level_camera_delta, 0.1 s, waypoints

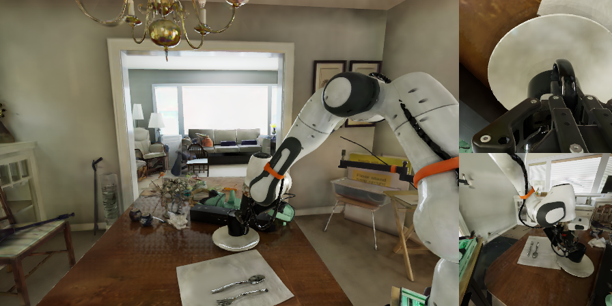R 63 491 910, -17 96 24, -77 2 -63, 16. Camera 605, 0 18 98, 100 0 0

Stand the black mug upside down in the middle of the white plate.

R500530499503502505484
